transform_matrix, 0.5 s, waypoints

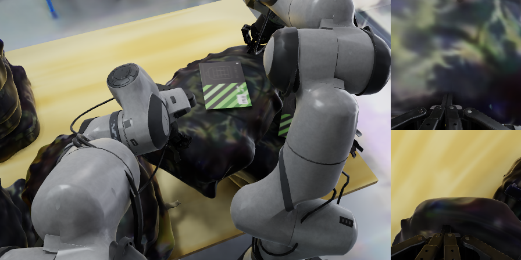R 467 -708 362, 31 18 -93, -89 -29 -36, 0. L 356 -268 375, -11 -29 -95, -94 -28 19, 0. Camera -77 119 1252, 41 -43 -81, -72 -69 0
right matrix: 0.338 -0.887 0.314 0.467 -0.939 -0.295 0.177 -0.708 -0.064 -0.355 -0.933 0.362; gripper: 0.000
left matrix: 0.319 -0.941 -0.109 0.356 -0.915 -0.277 -0.293 -0.268 0.246 0.193 -0.950 0.375; gripper: 0.000

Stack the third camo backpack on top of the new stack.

right matrix: 0.313 -0.893 0.323 0.388 -0.936 -0.233 0.263 -0.705 -0.159 -0.385 -0.909 0.372
left matrix: 0.253 -0.959 -0.128 0.337 -0.922 -0.199 -0.332 -0.349 0.293 0.202 -0.935 0.390
